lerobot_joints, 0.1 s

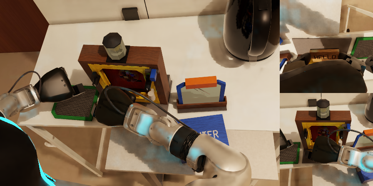R joints -49 -35 70 -4 -62 -2 -1, 281 40 78, 28 8 -96, -6 100 7, 64, tips -32 43 128, -32 117 124, -56 44 54. L joints -38 59 -57 31 68 -20 38, 344 224 41, 44 19 -88, 36 -93 -2, 0, tips 5 84 126, 0 88 129, 43 41 59. Camera 22 -196 708, 44 27 -86, 21 -96 -20
{"right_j1.pos": -49.3, "right_j2.pos": -35.0, "right_j3.pos": 70.4, "right_j4.pos": -3.6, "right_j5.pos": -61.9, "right_j6.pos": -2.3, "right_j7.pos": -1.2, "right_grip.pos": 67, "right_thumb_x.pos": -32.1, "right_thumb_y.pos": 43.3, "right_thumb_z.pos": 127.9, "right_index_x.pos": -31.7, "right_index_y.pos": 116.9, "right_index_z.pos": 124.0, "right_middle_x.pos": -56.1, "right_middle_y.pos": 44.4, "right_middle_z.pos": 54.1, "left_j1.pos": -37.6, "left_j2.pos": 59.4, "left_j3.pos": -56.6, "left_j4.pos": 31.1, "left_j5.pos": 67.9, "left_j6.pos": -19.8, "left_j7.pos": 38.3, "left_grip.pos": 0, "left_thumb_x.pos": 5.0, "left_thumb_y.pos": 84.4, "left_thumb_z.pos": 125.8, "left_index_x.pos": 0.1, "left_index_y.pos": 88.5, "left_index_z.pos": 128.7, "left_middle_x.pos": 43.0, "left_middle_y.pos": 41.0, "left_middle_z.pos": 58.7}

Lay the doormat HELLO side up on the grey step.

{"right_j1.pos": -47.2, "right_j2.pos": -32.0, "right_j3.pos": 74.1, "right_j4.pos": 1.8, "right_j5.pos": -70.2, "right_j6.pos": 1.9, "right_j7.pos": -3.9, "right_grip.pos": 21, "right_thumb_x.pos": -32.1, "right_thumb_y.pos": 43.2, "right_thumb_z.pos": 127.9, "right_index_x.pos": -31.8, "right_index_y.pos": 117.1, "right_index_z.pos": 124.0, "right_middle_x.pos": -56.0, "right_middle_y.pos": 44.4, "right_middle_z.pos": 53.8, "left_j1.pos": -37.6, "left_j2.pos": 59.6, "left_j3.pos": -56.2, "left_j4.pos": 31.2, "left_j5.pos": 67.5, "left_j6.pos": -19.7, "left_j7.pos": 38.2, "left_grip.pos": 0, "left_thumb_x.pos": 5.0, "left_thumb_y.pos": 84.5, "left_thumb_z.pos": 125.7, "left_index_x.pos": 0.1, "left_index_y.pos": 88.5, "left_index_z.pos": 128.7, "left_middle_x.pos": 43.0, "left_middle_y.pos": 41.0, "left_middle_z.pos": 58.7}
